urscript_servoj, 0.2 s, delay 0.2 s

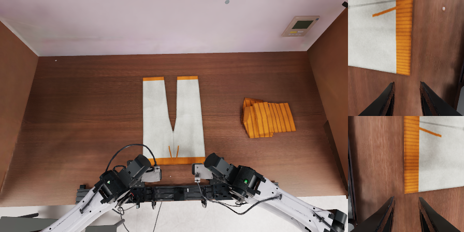R joints 55 38 23 -50 4 -37, 103 -117 78, 29 31 -90, 95 -2 30, 31. L joints -49 34 25 -59 -6 41, 104 150 81, 32 -22 -92, -95 -5 -32, 32. Camera 27 30 901, 36 -2 -93, -3 -100 1
servoj([0.9551, 0.6661, 0.4090, -0.8813, 0.0665, -0.6541]) # right
rq_move(170) # right
servoj([-0.8628, 0.5861, 0.4309, -1.0291, -0.0994, 0.7209]) # left
rq_move(168) # left

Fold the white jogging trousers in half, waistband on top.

servoj([1.1191, 0.9965, 0.5998, -0.7652, 0.1803, -0.0064]) # right
rq_move(168) # right
servoj([-0.4878, 0.9204, 0.5823, -0.7909, -0.0335, 0.5895]) # left
rq_move(167) # left
